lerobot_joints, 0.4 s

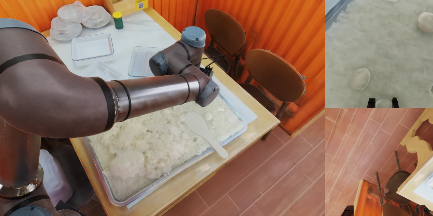R joints 46 -126 109 -95 -71 -42, 377 -365 428, 48 -1 -88, -3 100 -3, 88. L joints 66 -60 91 -121 -90 -120, 645 159 70, 0 0 -100, -99 -10 0, 24. Camera 128 13 795, 48 24 -84, 44 -90 0
{"right_j1.pos": 45.9, "right_j2.pos": -125.8, "right_j3.pos": 109.3, "right_j4.pos": -94.8, "right_j5.pos": -71.2, "right_j6.pos": -42.1, "right_grip.pos": 100, "left_j1.pos": 65.7, "left_j2.pos": -60.1, "left_j3.pos": 90.8, "left_j4.pos": -120.6, "left_j5.pos": -90.4, "left_j6.pos": -119.6, "left_grip.pos": 28}

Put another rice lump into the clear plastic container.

{"right_j1.pos": 45.9, "right_j2.pos": -125.8, "right_j3.pos": 109.3, "right_j4.pos": -94.8, "right_j5.pos": -71.2, "right_j6.pos": -42.1, "right_grip.pos": 100, "left_j1.pos": 67.3, "left_j2.pos": -62.4, "left_j3.pos": 86.8, "left_j4.pos": -114.4, "left_j5.pos": -90.5, "left_j6.pos": -117.9, "left_grip.pos": 29}
